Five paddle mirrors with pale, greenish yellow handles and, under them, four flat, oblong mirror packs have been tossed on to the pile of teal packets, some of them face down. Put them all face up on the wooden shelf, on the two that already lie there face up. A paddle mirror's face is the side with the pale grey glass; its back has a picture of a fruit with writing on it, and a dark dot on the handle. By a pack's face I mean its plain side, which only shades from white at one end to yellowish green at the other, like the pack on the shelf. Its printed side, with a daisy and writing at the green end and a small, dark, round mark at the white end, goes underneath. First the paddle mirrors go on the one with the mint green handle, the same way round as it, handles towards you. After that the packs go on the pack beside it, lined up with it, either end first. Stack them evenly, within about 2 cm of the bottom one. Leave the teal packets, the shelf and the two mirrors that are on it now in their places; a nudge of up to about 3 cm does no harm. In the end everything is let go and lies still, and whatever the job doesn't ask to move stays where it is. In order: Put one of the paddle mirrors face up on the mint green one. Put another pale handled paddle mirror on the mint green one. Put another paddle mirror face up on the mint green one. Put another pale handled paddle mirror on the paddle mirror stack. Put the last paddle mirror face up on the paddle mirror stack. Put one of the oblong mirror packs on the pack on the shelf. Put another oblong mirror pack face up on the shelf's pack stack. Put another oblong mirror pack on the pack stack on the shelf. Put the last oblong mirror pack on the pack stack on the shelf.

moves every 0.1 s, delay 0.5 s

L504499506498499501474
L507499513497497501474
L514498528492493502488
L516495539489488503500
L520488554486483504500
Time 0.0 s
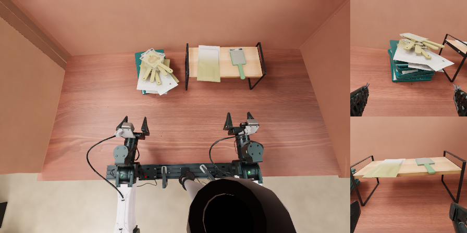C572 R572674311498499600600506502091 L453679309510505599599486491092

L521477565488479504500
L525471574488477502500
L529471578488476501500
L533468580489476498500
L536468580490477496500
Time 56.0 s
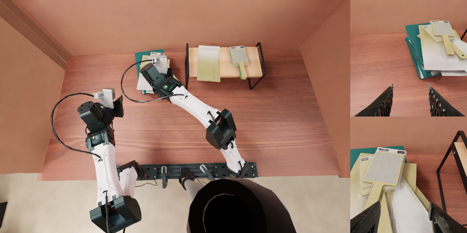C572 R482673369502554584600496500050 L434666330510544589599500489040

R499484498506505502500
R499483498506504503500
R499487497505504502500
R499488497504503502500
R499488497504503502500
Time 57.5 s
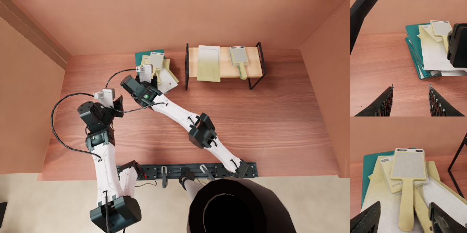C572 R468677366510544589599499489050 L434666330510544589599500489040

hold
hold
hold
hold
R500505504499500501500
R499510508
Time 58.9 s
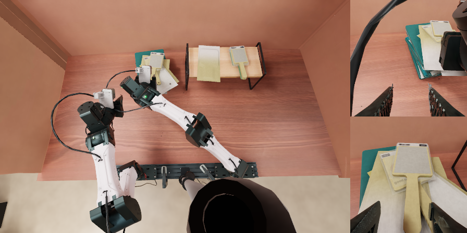C572 R467684368511545589599497489050 L434666330510544589599500489040

R504506501
R504505501
R503504502
R503501502
R503497502
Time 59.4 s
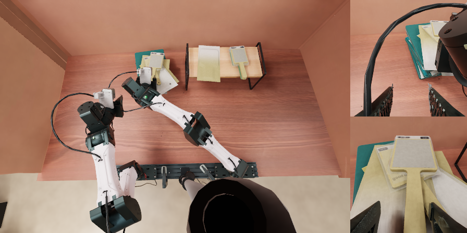C572 R466688370511545589599499488050 L434666330510544589599500489040

R502498501
R501498500
R501498500
R501497500
R501497500
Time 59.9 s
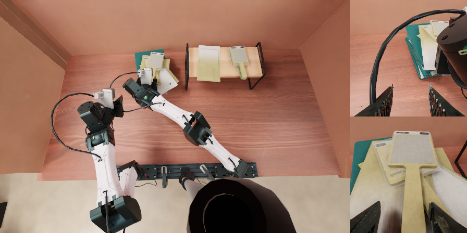C572 R467691370512545588599498488050 L434666330510544589599500489040

R501497499
R501498499
R500497499
R500497499
R500498500
R499498500500500500460
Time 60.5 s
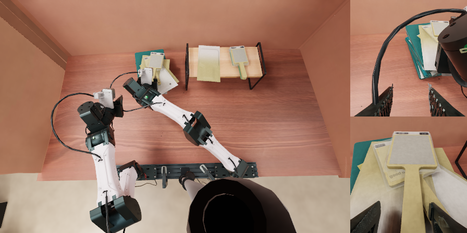C572 R467691370512546588599499488050 L434666330510544589599500489040

R500498500500500500460
R498497500501500501472
R497497500501499501479
R497497500501499501479
R498497500501499501479
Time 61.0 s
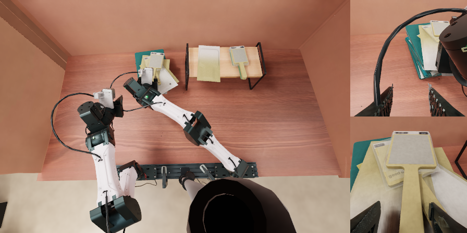C572 R468691370512546588599499488039 L434666330510544589599500489040

R499497499
R500497499
R502484496
R504471494
R511452487
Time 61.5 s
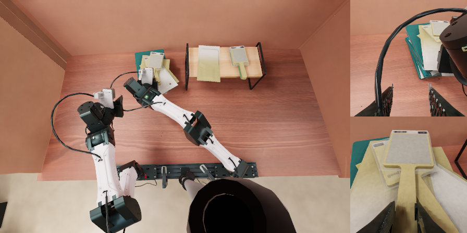C572 R468691370511546588599499488022 L434666330510544589599500489040

R514434482503501502490
R525428479504501503490
R532433478504500503490
R543457483
R548477490502498500490
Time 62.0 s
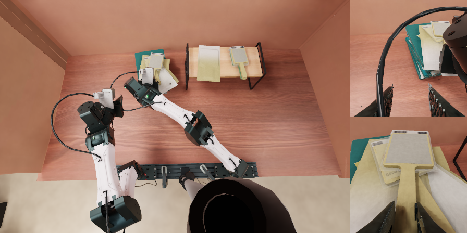C572 R469688369512548587599497488022 L434666330510544589599500489040

R561495496500497497490
R572503501498496495490
R581503502498494495490
R584500500499492496490
R586500499499491495490
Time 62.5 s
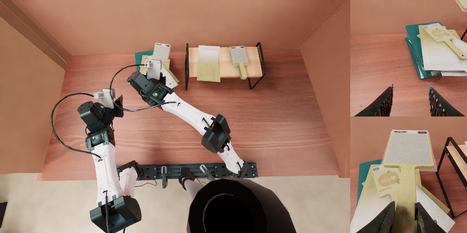C572 R481664361508545589599503489022 L434666330510544589599500489040

R585501498498489495490
R580504499498488495490
R575505499498487496490
R566506499498486497490
R559506499498486497490
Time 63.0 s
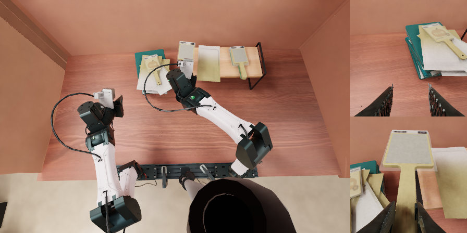C572 R515662361506544590600503491022 L434666330510544589599500489040

R546505500498486498490
R536504501499486499490
R520503501499488499490
R509504501499490499490
R498503501500492500490
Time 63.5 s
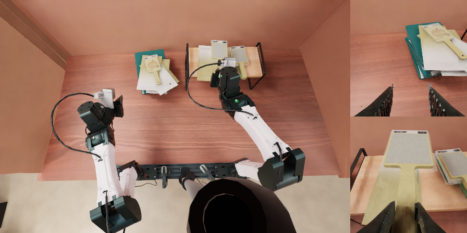C572 R555661361504544590600501495022 L434666330510544589599500489040

R496503501500494500490
R497503501500496500490
R498502502
R500502502
R500502502
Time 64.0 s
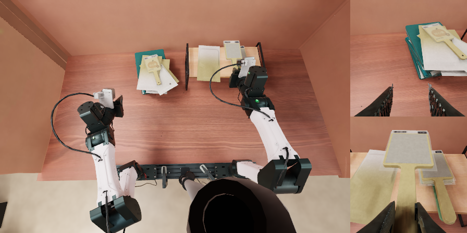C572 R570662361497545589600500504022 L434666330510544589599500489040

R500503502
R500503501
R500503501
R500503501
R500503501
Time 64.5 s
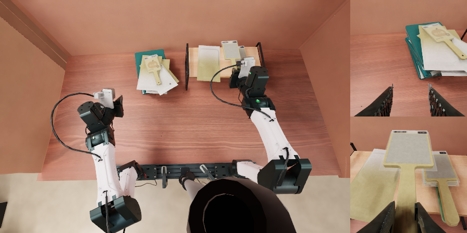C572 R570662361493545589600500507022 L434666330510544589599500489040

R500503501
R500503501
R507507504 L506503505499498500509
R514510507 L513505510498496500509
R526519512497499499490 L527511522494491500505
R533525515496498499490 L534519531491486499500
R535527518497497499490 L540525541488479499500
R533523519499496499490 L540526546487473500500
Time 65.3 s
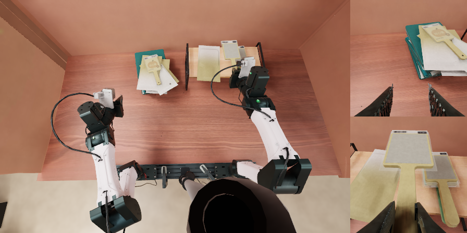C572 R570661361493544590600500508022 L434666330509544589599500489042

R521519515500495499490 L540525549488469500500
R513516512501495500490 L538523549490467500500
R503511508502495500490 L532522543491468500500
R499512505501496500490 L529519538493471500500
R497512501 L518513528496477500500
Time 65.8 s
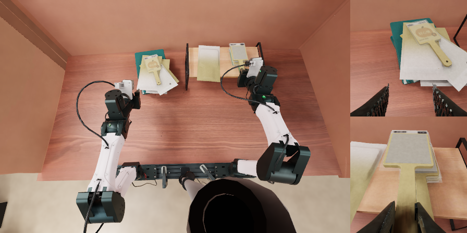C572 R584671366495547588600500506022 L454671341508552585600500491048

R497511500 L510509519499482500500
R498506500 L501506509500487501500
R499504501 L498506503500492501500
R499504501 L497508500499495502500
R499504501 L497509499498496503500
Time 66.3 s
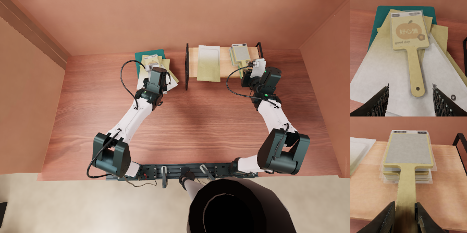C572 R589677370493546589600499509022 L475680361486566574598501518048

R499503500 L497509499498497503500
R499503500 L498510499498498503500
R499503500499500500531 L499509499498499503500
R499503500499500500531 L499507498498499502500
R500494497499500500524 L499504498
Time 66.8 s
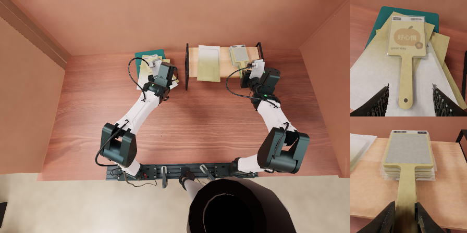C572 R589679370492546588599499510022 L477679364479565573596498529048

R500485494
R497470485
R495450479505500499500
R484442466509499499500
R474448454510498499500
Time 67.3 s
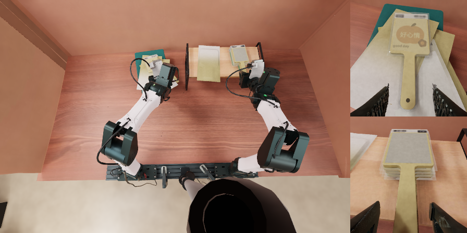C572 R589679370491547588599499510051 L476681364476566571595501531048

R463470442506496500500
R456486439503496501500
R459492445503497501500
R466492451503499501500
R481494467502502501500
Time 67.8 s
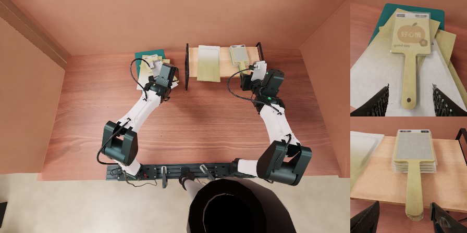C572 R586671360491548587599500511052 L476681364475566571595501532048

R491495481501504501500
R499498491500504501500
R501500495500504501500
R501499496500503501500
R501498496501503501500
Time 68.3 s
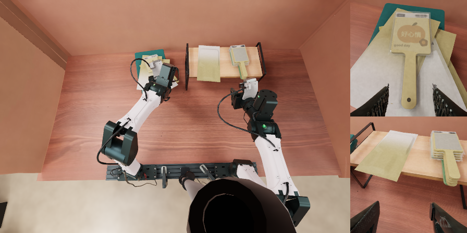C572 R569666337482544588598499521052 L476681364475566571595501532048

R501497496
R501497496
R500496498
hold
hold
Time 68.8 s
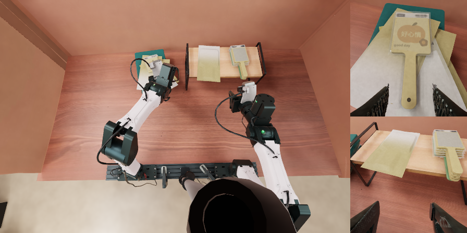C572 R568666335483544588598499519052 L476681364475566571595501532048

hold
hold
hold
hold
L500505503
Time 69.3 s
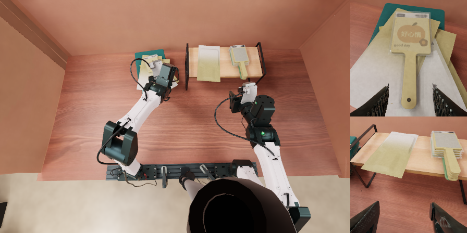C572 R568665334484543589598500517052 L476681364475566571595501532048

L499510505501501500500
L499519508
L497527507500502499500
L494535501497501501500
L494536498496501502500
L492528497497501502500
L492521497497500502500
L491515497497500502500
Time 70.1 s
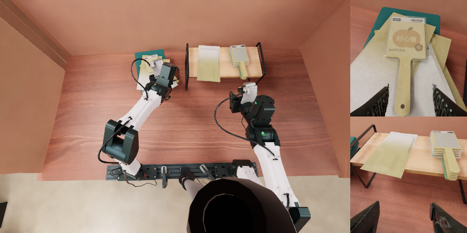C572 R568665334485543589599500517052 L478682367477563574595498531048

L491512498
L491511498
L491511498
L491511498
L492509498
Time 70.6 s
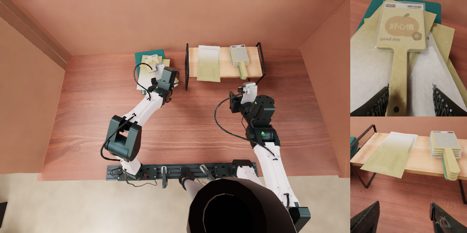C572 R568665334485543589599500517052 L479690367478564574595498530048

L495506498
L498502499
hold
hold
hold
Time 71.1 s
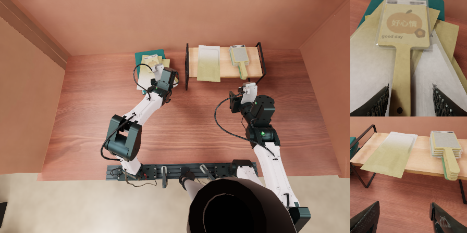C572 R568665334485543589599500517052 L477692367478565573595499530048

R494500501500500504539 L500500500500500500460
R488498503501500509539 L500500500500500500460
R474496508501500521519 L500499500500500500474
R463494512502500531500 L500499500500500500479
R450496516497499543500 L500485500500500500479
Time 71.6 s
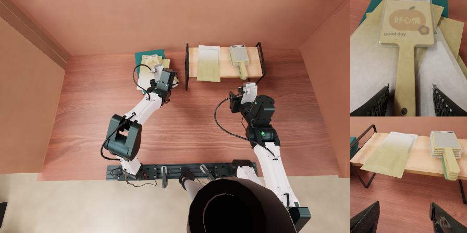C572 R568665334485543589599500517052 L476693367477565572595500530048

R442499517493498551500 L500472500500500500479
R435498518487495558500 L499450495
R431499517482493563500 L499431491503500498490
R431499517477490563500 L500420482507500496490
R432498517474487562500 L504412479512500494490
